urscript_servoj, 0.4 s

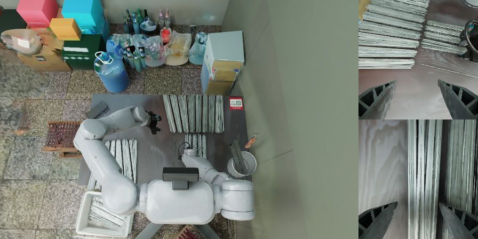R joints -81 -85 40 -48 59 28 -33, 278 -61 17, 17 1 -98, 2 -100 0, 56. L joints 7 -52 42 -77 -62 9 -25, 430 128 263, 11 -45 -89, -97 -24 0, 56. Camera -12 11 1540, 36 0 -93, 1 -100 1
servoj([-1.4123, -1.4750, 0.7050, -0.8324, 1.0213, 0.4910, -0.5751]) # right
rq_move(81) # right
servoj([0.1259, -0.9069, 0.7349, -1.3497, -1.0888, 0.1520, -0.4336]) # left
rq_move(83) # left

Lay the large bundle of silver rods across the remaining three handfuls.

servoj([-1.4136, -1.4745, 0.7076, -0.8328, 1.0229, 0.4879, -0.5781]) # right
rq_move(206) # right
rq_move(82) # left
